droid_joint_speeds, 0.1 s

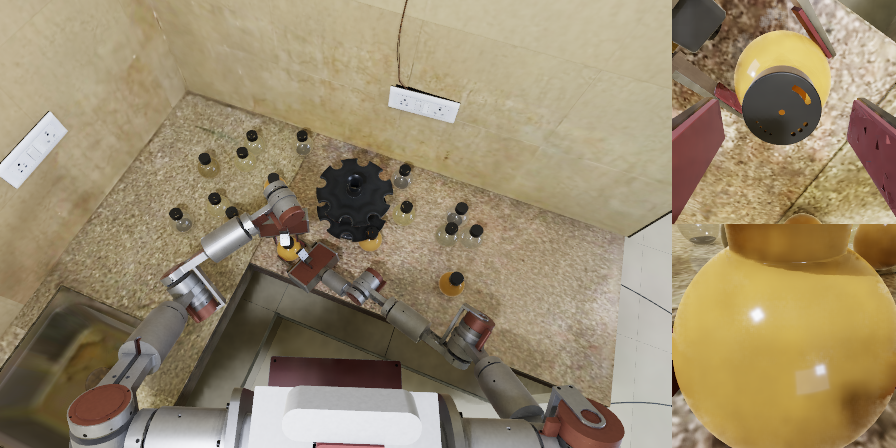R joints 138 -99 -157 -44 42 6 -1, 551 175 35, 60 74 -31, 77 -64 0, 82. L joints -136 -91 146 -76 -38 103 115, 556 181 118, 0 0 -100, -16 99 0, 61. Camera 39 29 1300, 44 0 -90, 3 -100 2

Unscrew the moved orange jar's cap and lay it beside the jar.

[0.00, 0.00, 0.00, 0.00, 0.00, 0.00, 0.00, 0.07, 0.04, -0.01, 0.01, 0.02, 0.04, -0.04, 0.01, 0.28]
